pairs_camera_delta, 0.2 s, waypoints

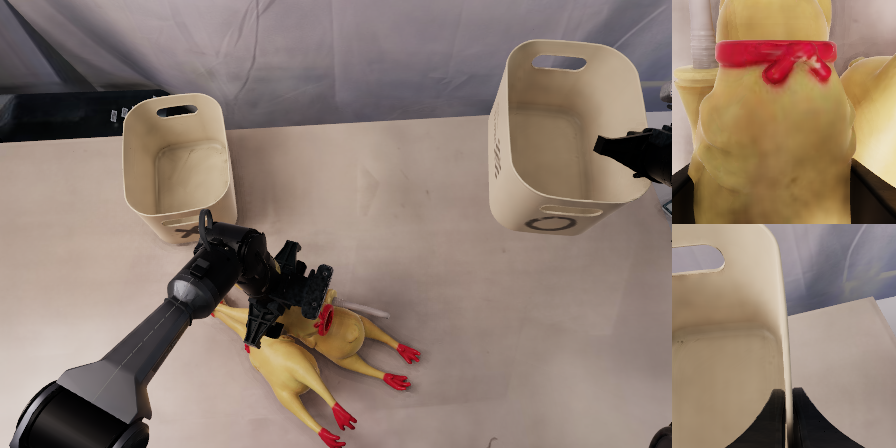R 399 -110 688, 3 -39 92, 99 16 3, 3. L -75 133 821, 22 46 86, -34 86 -37, 71. Camera 905, 0 -44 -90

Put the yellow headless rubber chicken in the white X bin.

R: rotation rx=+0.1 ry=+0.0 rz=+0.0 grip=-3 | L: position x=-13 y=-49 z=-23 rotation rx=+4.8 ry=-1.0 rz=-9.4 grip=-41
